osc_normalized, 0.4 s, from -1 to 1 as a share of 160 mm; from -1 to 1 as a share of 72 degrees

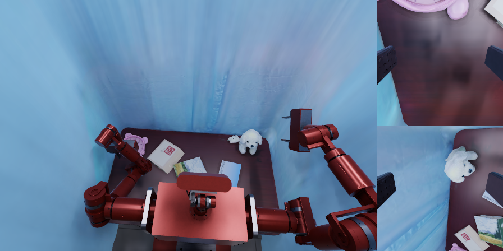R 383 -373 456, 57 1 -82, -82 -3 -57, 94. L 331 413 135, -1 -2 -100, 2 -100 2, 94. Camera -140 38 1222, 55 3 -83, 7 -100 1

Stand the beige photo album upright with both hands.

[0.061, 0.090, -0.064, 0.015, 0.011, 0.004, -1.00, 0.006, -0.007, 0.006, 0.000, 0.000, 0.000, -0.98]
